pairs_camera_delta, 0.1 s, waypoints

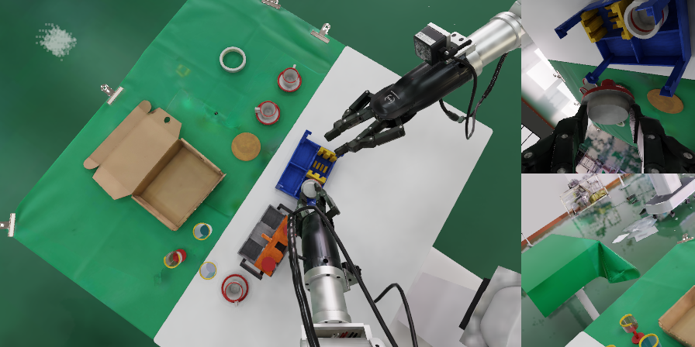R 151 -60 518, -79 54 28, -30 -74 60, 36. L 127 47 670, 4 -61 79, -70 54 46, 40. Camera 886, 0 -15 -99

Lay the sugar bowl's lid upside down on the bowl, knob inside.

R: position x=-1 y=-1 z=-1 rotation rx=+0.1 ry=+0.1 rz=-0.1 grip=+1 | L: position x=+20 y=-5 z=+31 rotation rx=-6.6 ry=-10.7 rz=+11.3 grip=-14
